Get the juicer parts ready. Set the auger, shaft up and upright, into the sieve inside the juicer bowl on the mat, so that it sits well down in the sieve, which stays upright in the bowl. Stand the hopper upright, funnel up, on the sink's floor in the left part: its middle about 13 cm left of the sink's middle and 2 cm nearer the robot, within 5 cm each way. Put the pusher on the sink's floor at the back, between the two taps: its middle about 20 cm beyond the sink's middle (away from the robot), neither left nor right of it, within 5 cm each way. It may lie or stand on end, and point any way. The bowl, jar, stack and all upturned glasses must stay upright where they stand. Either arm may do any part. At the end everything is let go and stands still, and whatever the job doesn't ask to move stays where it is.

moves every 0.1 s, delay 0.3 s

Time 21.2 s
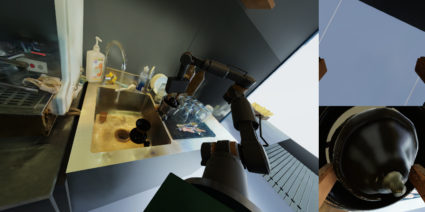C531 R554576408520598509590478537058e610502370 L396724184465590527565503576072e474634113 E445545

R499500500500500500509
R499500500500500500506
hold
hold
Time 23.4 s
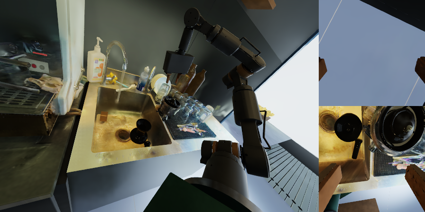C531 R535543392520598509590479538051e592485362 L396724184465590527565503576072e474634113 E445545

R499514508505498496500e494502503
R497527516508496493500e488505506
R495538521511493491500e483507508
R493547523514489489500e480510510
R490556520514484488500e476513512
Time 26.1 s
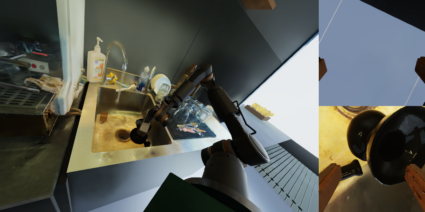C531 R523630373505591542511458590051e563511378 L396724184465590527565503576072e474634113 E445545

R501512506
R502512506
R502511505
R502509505
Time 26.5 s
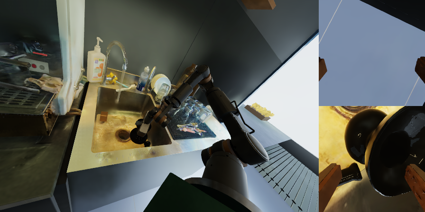C531 R523635376504591541512459590051e563514380 L396724184465590527565503576072e474634113 E445545

R501508504
R500507503
R500505502
R500502501
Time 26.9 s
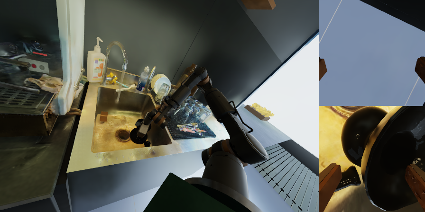C531 R524639378504591541512459590051e563517381 L396724184465590527565503576072e474634113 E445545

R500501501
R500500500500500500460
R501500500500500500460
R500500500500500500460
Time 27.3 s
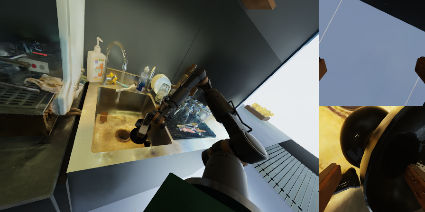C531 R524641378505591541512459590051e563518381 L396724184465590527565503576072e474634113 E445545

R500500500500500500470
R500500500500500500481
R500500500500500500492
R500500500500500500492
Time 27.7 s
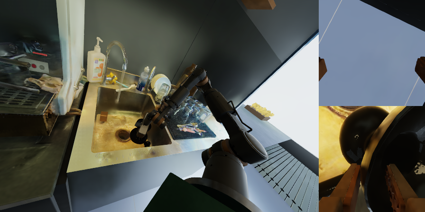C531 R524641379504591541512459590014e563518381 L396724184465590527565503576072e474634113 E445545

R500500500500500500492
R500497500
R500494500
R496484499
R493475498
R489465497
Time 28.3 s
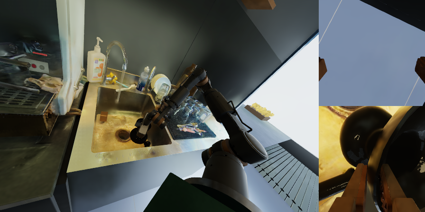C531 R524641379505591541512459590009e563517381 L396724184465590527565503576072e474634113 E445545

R486457497
R490473498
R497493500
hold
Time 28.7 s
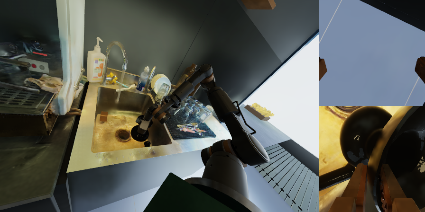C531 R521626378506591540513459590009e566510378 L396724184465590527565503576072e474634113 E445545

hold
hold
hold
hold
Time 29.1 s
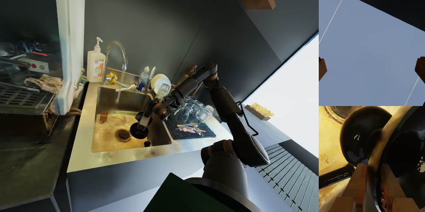C531 R520624377505591540513459590009e567507377 L396724184465590527565503576072e474634113 E445545

R491502497501497499492e489501498
R466505487501488499492e466503494
R438509471501478499492e443507487
R424515454501473500492e430513480
R423518440499473500492e429517474
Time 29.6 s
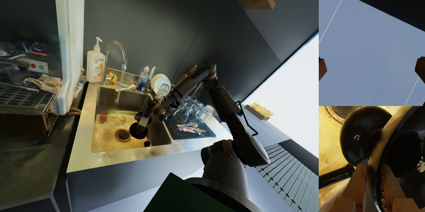C531 R517625376504591541508458591009e562508376 L396724184465590527565503576072e474634114 E445545

R435516437498476500492e439517473
R459511454499484501492e462512480
R485505481500494500492e485505492
R498501497
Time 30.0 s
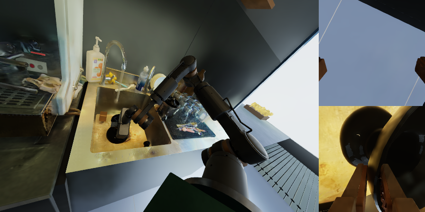C531 R486631356488591540474459587009e537512368 L396724183465590527565503576072e474634113 E445545

hold
hold
hold
R498505498
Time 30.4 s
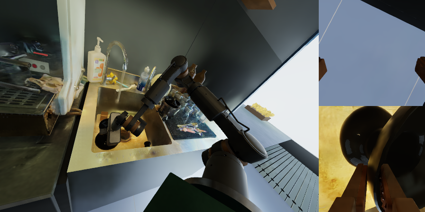C531 R479633348485591538466459585009e528516364 L396724184465590527565503576072e474634113 E445545

R497510495
R498510496499500500492
R498510497
R498512497
R499508498
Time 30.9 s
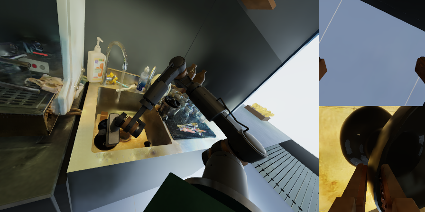C531 R478636347484591537465460585009e526517364 L396724184465590527565503576072e474634113 E445545

R501505499
R501505500
R500503500
hold
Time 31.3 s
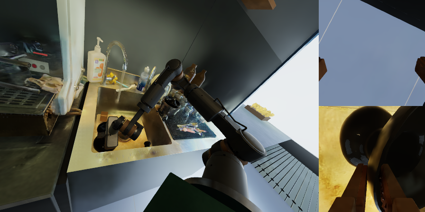C531 R478640346484592537465460585009e525521364 L396724184465590527565503576072e474634113 E445545

R500500501500500500528
R500500501500500500528
R501500500500500500521
R500500500500500500510
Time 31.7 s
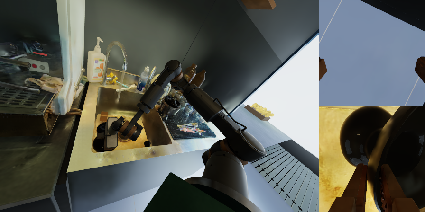C531 R478640345484592537465460585011e524521364 L396724184465590527565503576072e474634113 E445545

hold
hold
hold
R502492496500500500507
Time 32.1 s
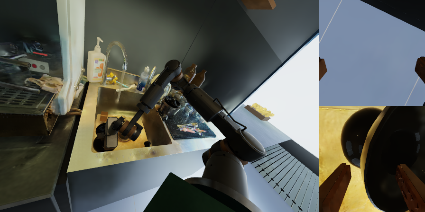C531 R477640346484592537465460585036e524521364 L396724184465590527565503576072e474634113 E445545

R503484493500500500507
R504473494500500500518
R505464495500500501515
R513465504500500501510
R522469513
R528470516
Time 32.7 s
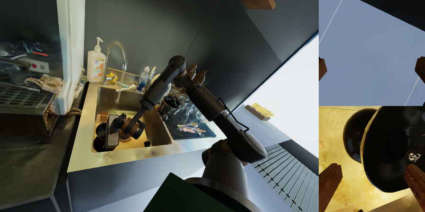C531 R479632344484591537466460585054e527515363 L396724184465590527565503576072e474634113 E445545

R532471516
R519484510
R504496503
hold
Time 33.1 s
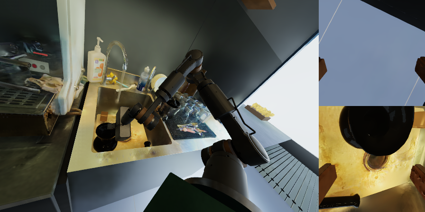C531 R490617349483591537466459585060e541504366 L396724184465590527565503576072e474634114 E445545

hold
hold
R502502500500502500500e499501500
R505507502498506500500e499503502
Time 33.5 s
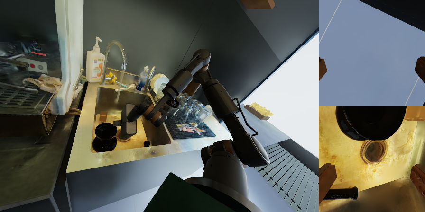C531 R492615350483591537466459585060e546502367 L396724184465590527565503576072e474634113 E445545

R510514505496512500500e499507504
R516519508496519499500e498510506
R521524509495524499500e498513507
R524527509494528499500e499515508
R529530509495532498500e499517509
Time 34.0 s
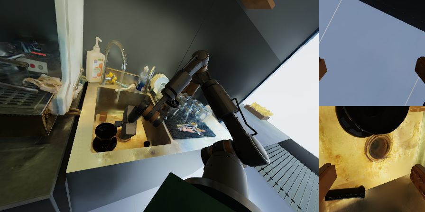C531 R495619351488593536478462590060e546504368 L396724184465590527565503576072e474634113 E445545

R532532508496534498500e499519509
R534533507497536498500e500520510
R536532506499537497500e500521510
R537531504500537496500e500521509
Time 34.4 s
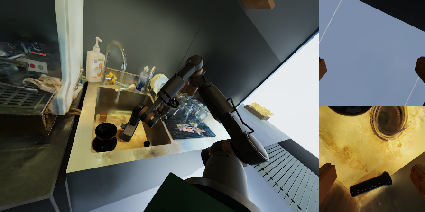C531 R508633355508596528527471592060e545512372 L396724184465590527565503576072e474634113 E445545

R537529503501536496500e501520508
R537527502502535495500e502519508
R534524500503533495500e502518507
R531521500504529495500e502517506
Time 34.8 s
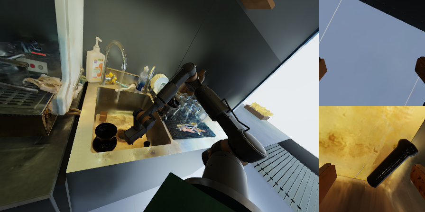C531 R522645357524595519567469568060e545519376 L396724184465590527565503576072e474634113 E445545

R527517499504524495500e502515505
R522513499504520496500e501512504
R516510499503515497500e501509503
R509506499501508498500e501505502
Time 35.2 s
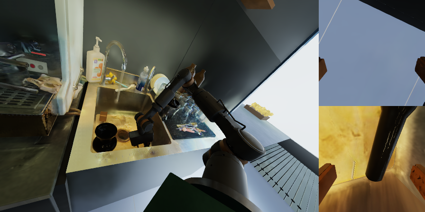C531 R537656357539592507589460523060e546527379 L396724184465590527565503576072e474634113 E445545

R503502500e500502500
hold
hold
hold
